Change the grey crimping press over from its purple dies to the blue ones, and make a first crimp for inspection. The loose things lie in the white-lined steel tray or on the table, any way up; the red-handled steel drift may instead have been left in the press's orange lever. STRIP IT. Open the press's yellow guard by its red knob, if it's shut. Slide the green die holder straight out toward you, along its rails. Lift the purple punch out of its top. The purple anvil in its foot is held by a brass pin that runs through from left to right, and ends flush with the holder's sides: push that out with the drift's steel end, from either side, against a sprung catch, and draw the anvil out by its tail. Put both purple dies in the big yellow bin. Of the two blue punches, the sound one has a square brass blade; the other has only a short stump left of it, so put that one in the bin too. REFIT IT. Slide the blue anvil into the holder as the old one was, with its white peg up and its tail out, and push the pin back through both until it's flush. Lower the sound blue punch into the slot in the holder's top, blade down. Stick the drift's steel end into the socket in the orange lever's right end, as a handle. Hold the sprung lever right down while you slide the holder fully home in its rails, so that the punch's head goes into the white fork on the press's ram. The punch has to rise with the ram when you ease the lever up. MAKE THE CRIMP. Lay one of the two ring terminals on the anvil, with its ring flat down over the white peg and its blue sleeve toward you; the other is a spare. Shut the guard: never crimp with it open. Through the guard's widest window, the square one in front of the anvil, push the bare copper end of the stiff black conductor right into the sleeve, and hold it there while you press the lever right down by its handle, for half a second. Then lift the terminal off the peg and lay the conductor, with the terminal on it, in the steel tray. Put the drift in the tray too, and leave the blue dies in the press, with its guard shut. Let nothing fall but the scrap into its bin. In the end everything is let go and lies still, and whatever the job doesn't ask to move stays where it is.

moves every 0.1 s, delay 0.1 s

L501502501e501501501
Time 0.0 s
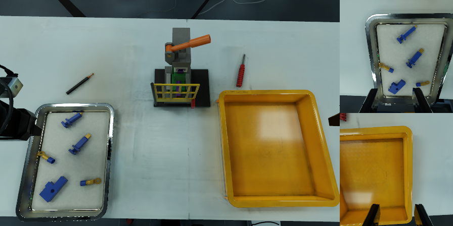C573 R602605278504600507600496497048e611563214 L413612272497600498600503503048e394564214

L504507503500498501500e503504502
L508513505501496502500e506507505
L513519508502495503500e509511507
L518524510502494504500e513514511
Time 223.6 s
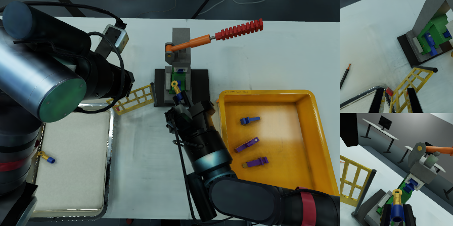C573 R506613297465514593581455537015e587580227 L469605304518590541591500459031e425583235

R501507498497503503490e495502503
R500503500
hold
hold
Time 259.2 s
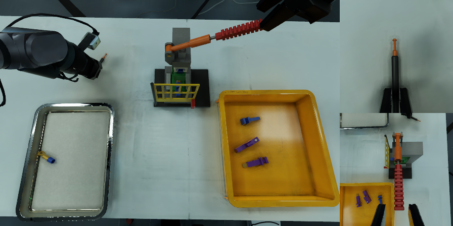C573 R540567316459591500500500600031e605505265 L432652337514595528589500455016e417549272

hold
hold
hold
hold
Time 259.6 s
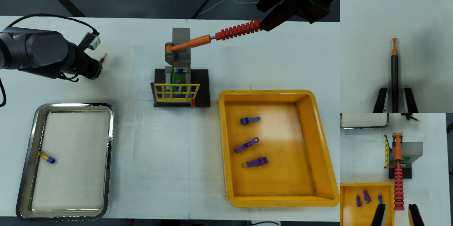C573 R540567316459591500500500600031e605505265 L432652337514595527590500456023e417549272

L500497499504500498500
L499494498508500496500
L496496496510500495500
L496499495510500495500
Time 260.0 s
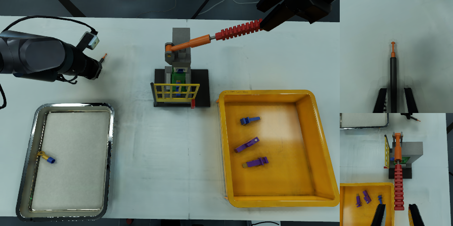C573 R540567316459591500500500600031e605505265 L432650337518592535590500456023e413547271

L497501495507500496500
L497501496506500497500
L498499498507499496500
L498500497508500496500
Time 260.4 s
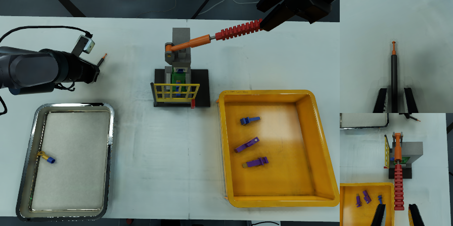C573 R540567316459591500500500600031e605505265 L432650336523586545589500455023e408547267

L497500497506499497500
L498500496505499497500
L498499498506500496500
L497500497507499496500
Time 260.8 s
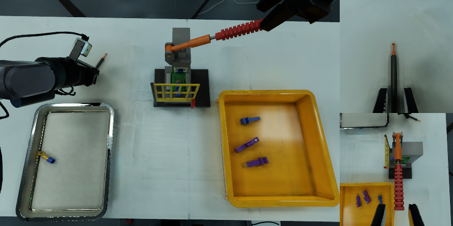C573 R540567316459591500500500600031e605505265 L432650336527580553589501454023e405550262

L496502496505497496500e493517478
L500501497506499496500
L500500497507499495500
L497501495506498494500e503526470
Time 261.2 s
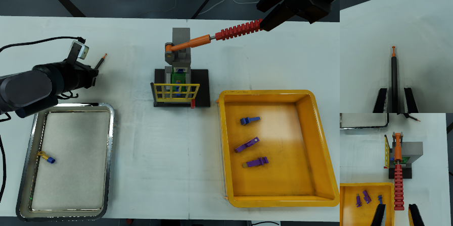C573 R540567316459591500500500600031e605505265 L431649335531573561589501454023e402559252

L496501497505498496500
L497501498502498498500
hold
hold
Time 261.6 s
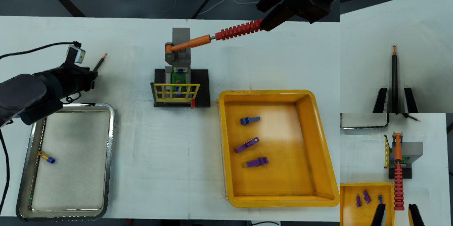C573 R540567316459591500500500600031e605505265 L430650334533568565589500455023e403565244

hold
L500502502
L501504503
L502505504
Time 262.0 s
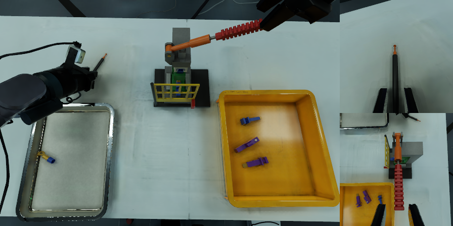C573 R540567316459591500500500600031e605505265 L430650334532569565589501455023e404566244

L502504505
L501502503500500499476
L501501500500500499476
L499501499500499500488
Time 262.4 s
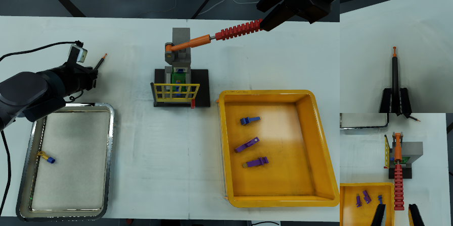C573 R540567316459591500500500600031e605505265 L431651336533568565589500455010e406568245

L499501499499499500492
L500502499499500500492
L500501499500501500492
L500495499
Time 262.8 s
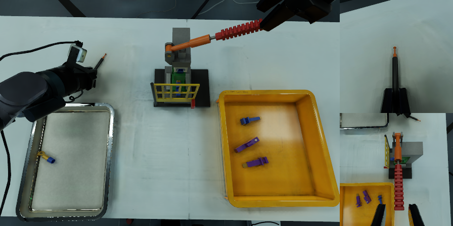C573 R540567316459591500500500600031e605505265 L431651336533568565589500455008e406567245

L500489499
L499490501
L500488502
L501486501
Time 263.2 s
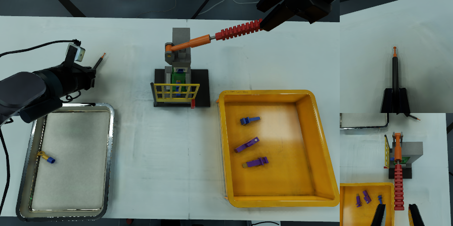C573 R540567316459591500500500600031e605505265 L431649335533568565590499456008e403565245

L500488502
L500488501
L501486499
L500489500
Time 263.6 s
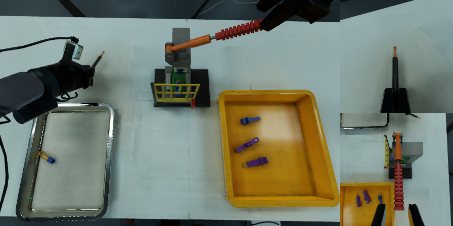C573 R540567316459591500500500600031e605505265 L431644334533568565590499456008e399559247

L501489498
L501487496
L500488499
L501489498
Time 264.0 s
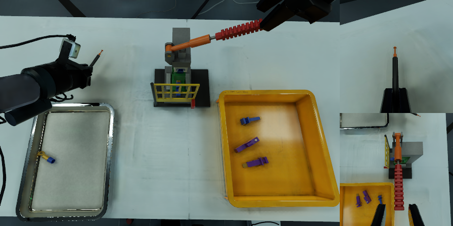C573 R540567316459591500500500600031e605505265 L431641333533568565590499456008e395550251

L502487496
L500489499
L500489498
L501488495
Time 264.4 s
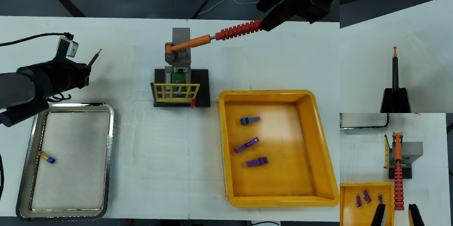C573 R540567316459591500500500600031e605505265 L432637331533568565589499455008e394544253

L501490498
L501494501
L500497502
L499498502
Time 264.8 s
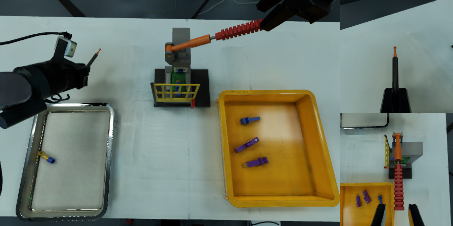C573 R540567316459591500500500600031e605505265 L432635329533568565589499455008e393541254

L499498502
L499498502
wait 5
L504501499e501500501
L514502494502501499492e501504500
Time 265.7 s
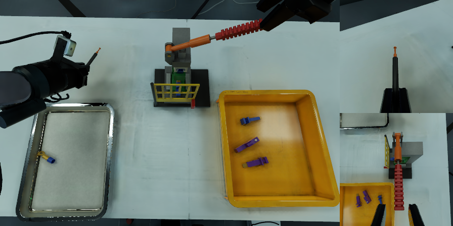C573 R540567316459591500500500600031e605505265 L432634330533568565589500455008e393541254

L528505486503502497492e502510497
L540509476503502495492e503517494
L547507471504501493492e504521491
L551505466505500493492e505524488
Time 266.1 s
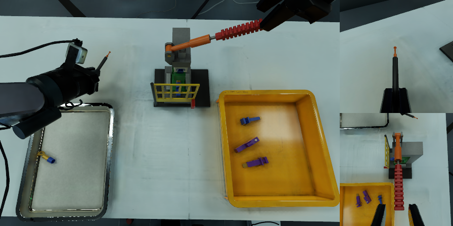C573 R540567316459591500500500600031e605505265 L443635325537563569589499454008e393545252

L551502461505498494492e506527485
L548499458504495495492e506528482
L542496456502493496492e507528479
L535494455500491497492e507527477
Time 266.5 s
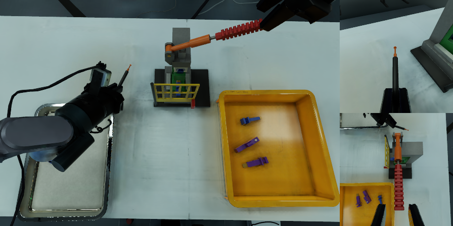C573 R540567316459591500500500600031e605505265 L461635310537555575590498457008e396555246

L527492455497489498492e508526475
L520492456495489500492e508523473
L513492458494489502492e508521473
L508492461493490502492e508518474
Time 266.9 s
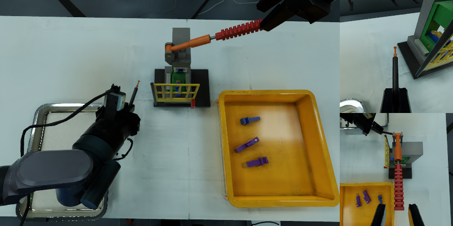C573 R540567316459591500500500600031e605505265 L470631294525557578596498471009e399565236

L506492465492492502492e507514477
L503494471492494503492e506511480
L502495478493495502492e505508485
L501497486496497500492e503505490
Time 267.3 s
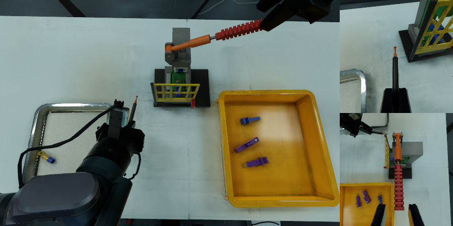C573 R540567316459591500500500600031e605505265 L472628281514566574598500482009e401570228

L502499494e502502496
L501500498
L502500499
L502500499
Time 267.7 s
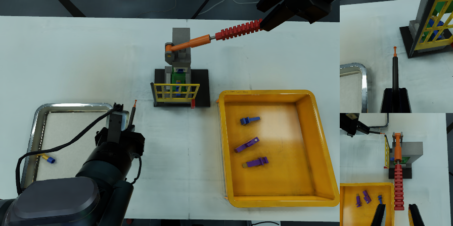C573 R540567316459591500500500600031e605505265 L472628279512567573599500483009e402572226

L502499499
hold
L506499498501499500492e506506498
L519499496503497499492e520517494
L534497493504495498492e535527489
L543493490505494498492e545530486
L541489490505494497492e545526487
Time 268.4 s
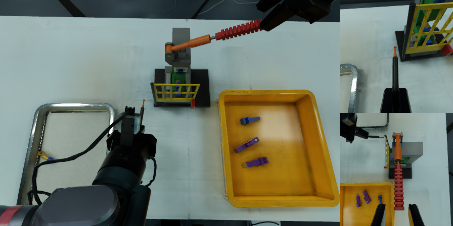C573 R540567316459591500500500600031e605505265 L481626278509563577599499489008e411578224

L528492492503496498492e531515491
L512497496e514506496
L502500498
hold
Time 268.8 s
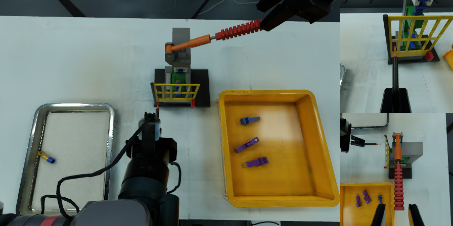C573 R540567316459591500500500600031e605505265 L490623276507559580600497493008e422584221

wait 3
L505503501499499500492e507503499
L516508505498498501492e522508499
L529513509496496502492e539512499
L537513510495495501492e549512499
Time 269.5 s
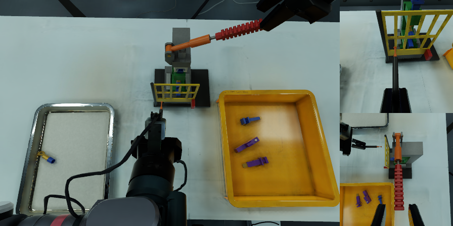C573 R540567316459591500500500600031e605505265 L495626276504562579600499495008e428586220

L536510508494496500492e546508499
L525507505495498500492e532504500
L511503503e514501501
L502500502
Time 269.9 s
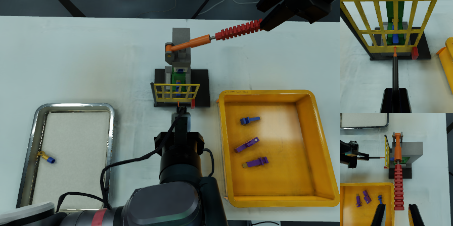C573 R540567316459591500500500600031e605505265 L506630279501567574600500499008e442589220

hold
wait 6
R499504500 L500500505
R497508501 L500500510
R497510500 L500500512
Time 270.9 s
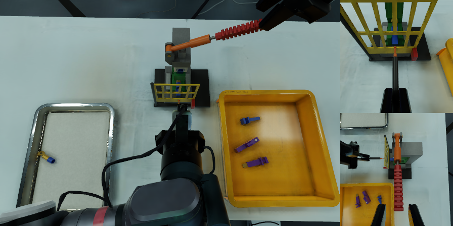C573 R540567316459591500500500600031e605505265 L506630280501567574600500500008e443589221

R497509500 L500500510
R497508500 L501500509e501499515
R497508500 L501500509499499500492e501498516
R498507500 L499500508
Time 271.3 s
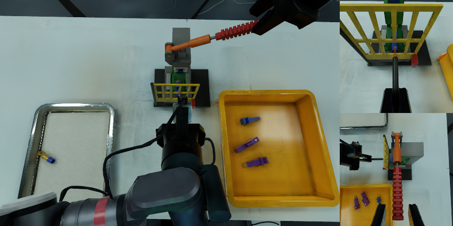C573 R539570316459591500500500600031e604506266 L507629284501567574600499500008e443589224

R499505500 L499501505
R499505500 L499501504
R499506500 L500501504
R499506500 L500501504e499498511
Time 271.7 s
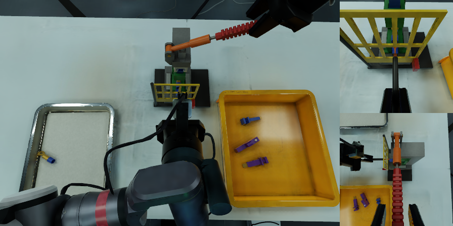C573 R538572316459591500500500600031e603507266 L507629286500568574600499500008e444588227

R499506500 L500501503e498498512
R499504500 L499500502
R499504500 L499501501
R499504500 L499501502
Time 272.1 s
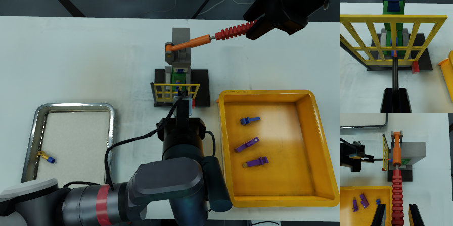C573 R537574316459591500500500600031e603508267 L507629288500568574600499500009e444588230

R499505500 L499501502
R500505500 L498501503
R500504500 L498502502
R500503500 L499502502e498498508
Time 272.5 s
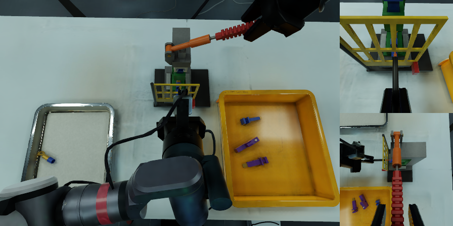C573 R537575316459591500500500600031e603508267 L507629288500568574600499500008e444588231

L499501502e499498509
L499500502
L499501502
L499502502
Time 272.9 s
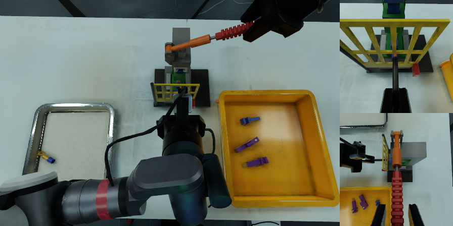C573 R536575316459591500500500600031e603508267 L507629289500568574600499500008e443587233

L499502502
L499501502
L499501503
L499501503
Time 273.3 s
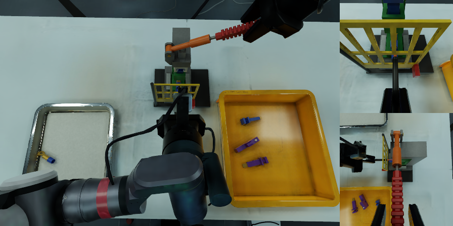C573 R537575316459591500500500600031e603508267 L507629290500568574600499500008e443587233

L499501503e499498508
L499501503e498498508
L498501502
L498501500
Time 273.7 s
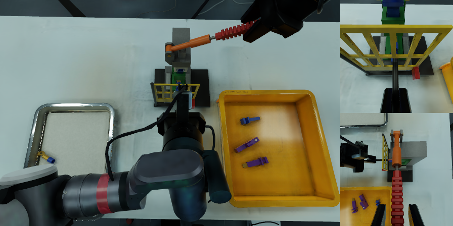C573 R537575316459591500500500600031e603508267 L507629291500568574600499500008e443586235

hold
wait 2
L499501502
L500501505
L500501507
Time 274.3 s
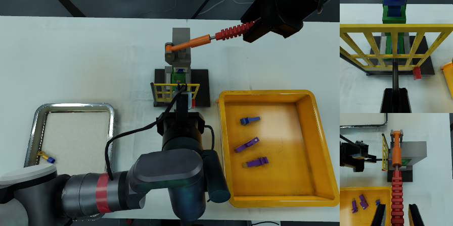C573 R537575316459591500500500600031e603508267 L507630291500568574600500500008e443586236

L499500507
L499500506500501501492
L499501506
L500501506
